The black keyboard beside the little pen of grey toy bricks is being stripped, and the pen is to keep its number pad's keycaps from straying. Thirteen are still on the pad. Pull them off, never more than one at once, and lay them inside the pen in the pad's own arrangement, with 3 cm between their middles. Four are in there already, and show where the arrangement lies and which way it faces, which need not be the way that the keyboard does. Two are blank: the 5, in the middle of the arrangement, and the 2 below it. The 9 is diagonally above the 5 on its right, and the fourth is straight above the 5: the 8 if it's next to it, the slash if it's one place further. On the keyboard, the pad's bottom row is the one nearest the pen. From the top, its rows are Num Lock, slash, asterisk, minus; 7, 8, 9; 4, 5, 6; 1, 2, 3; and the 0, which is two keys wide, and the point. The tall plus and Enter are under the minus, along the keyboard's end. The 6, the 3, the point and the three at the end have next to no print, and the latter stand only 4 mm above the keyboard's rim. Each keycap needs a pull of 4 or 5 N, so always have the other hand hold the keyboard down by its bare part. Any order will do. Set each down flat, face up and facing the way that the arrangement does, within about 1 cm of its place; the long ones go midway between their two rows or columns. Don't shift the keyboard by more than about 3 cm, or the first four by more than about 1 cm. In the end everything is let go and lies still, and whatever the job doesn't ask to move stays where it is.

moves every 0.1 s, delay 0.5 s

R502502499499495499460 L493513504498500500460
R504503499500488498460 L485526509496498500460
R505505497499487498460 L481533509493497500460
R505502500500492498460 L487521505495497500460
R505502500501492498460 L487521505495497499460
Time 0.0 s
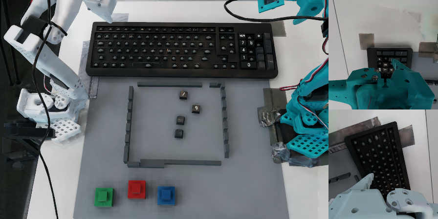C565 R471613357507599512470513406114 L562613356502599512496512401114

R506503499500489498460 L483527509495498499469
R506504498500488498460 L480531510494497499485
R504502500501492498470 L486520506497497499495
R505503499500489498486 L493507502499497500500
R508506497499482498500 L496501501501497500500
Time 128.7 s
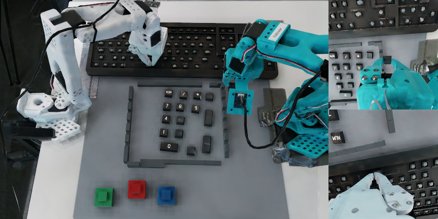C565 R485641347500600500598500478000 L529631327501600503599500490015

L481506476500501499490
L479506473
L486505481
L490510486500500500490
L490514488
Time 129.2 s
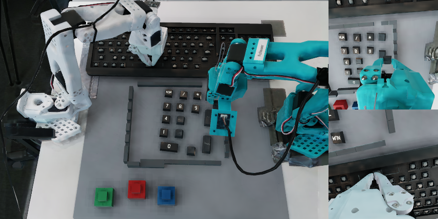C565 R485641347500600500598500478000 L520631316500600502599500488015

L492513489
L493511490500500499490
L497507494
L499507497
L500509498
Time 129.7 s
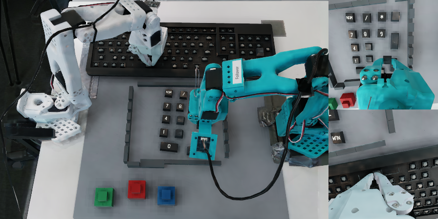C565 R485641347500600500598500478000 L512634307500600502599500487015

L502510497
L502510497
L504511498
L504508498
L504504499500499498514
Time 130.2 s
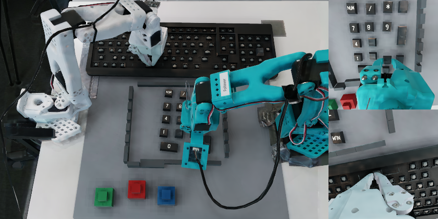C565 R485641347500600500598500478000 L509638304500600502599500486015

L503501500500500499507
L503501500
L503502500
L503502500
L502502500
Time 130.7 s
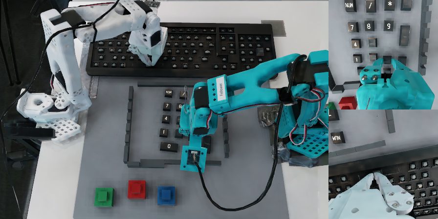C565 R485641347500600500598500478000 L509641304499600502599501486015

L502502500
L502502499
hold
hold
hold
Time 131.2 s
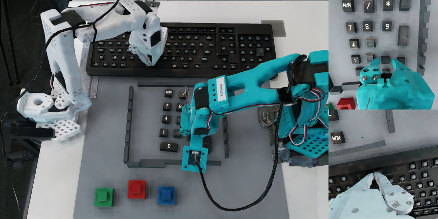C565 R485641347500600500598500478000 L509641304501600502599500486021

hold
L500496500
L500492500
L499486500
L499483500
L503480509500499502506
L511480517500498501506
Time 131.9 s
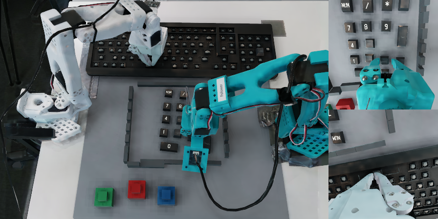C565 R485641347500600500598500478000 L510641304501600502599499486021

L517487525
L521495529500500500500
L523497530
L514498519
L514499519500501500500
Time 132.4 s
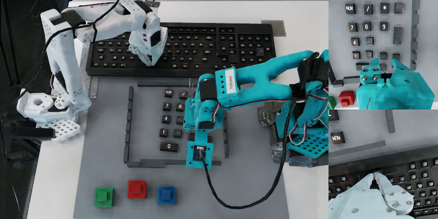C565 R485641347500600500598500478000 L512634305501600502599499488024

L520499526
L524499530500501500500
L515499519
L515499519500501500500
L520500525
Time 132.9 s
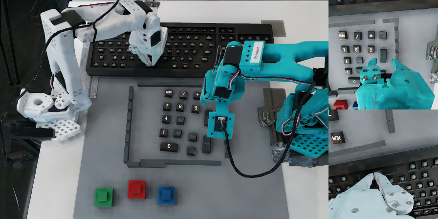C565 R485641347500600500598500478000 L521632317501600502600499490027

L524499529500502499500
L516500518
L515500519500501500500
L519500526
L522500528500501499500
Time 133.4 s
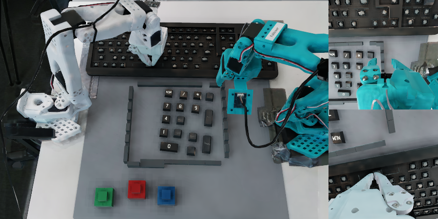C565 R485641347500600500598500478000 L530632329501600503600499494027

L515500520
L512502516
L512504515500500500500
L511504515
L510503513
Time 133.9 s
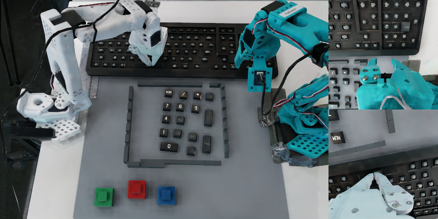C565 R485641347500600500598500478000 L540632340503600502600497495027

L508503510
L507502509500500500500
L506502508
L506502507
L506501508
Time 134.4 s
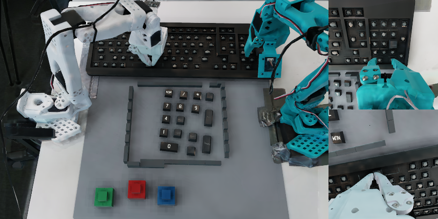C565 R485641347500600500598500478000 L546633347503600501600497495027

L506501508
L504501506
L502500503
L502499503
L502499503
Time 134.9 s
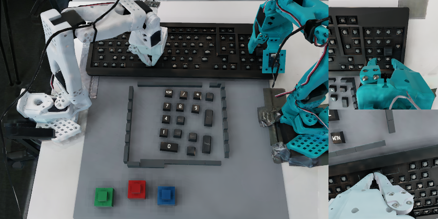C565 R485641347500600500598500478000 L548635350504600501600496496027

L502499502
L502500502
hold
hold
hold
hold
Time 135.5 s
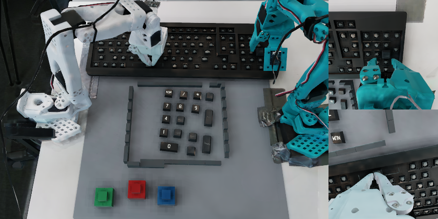C565 R485641347500600500598500478000 L549635352504600501600496496027

hold
R500504500 L501503501
R500506500 L501507501500501500500
R500506500 L500509499
R500505500 L499508497498500500500
R500505500 L496507496498499499489
R500505500 L493504498499499500489
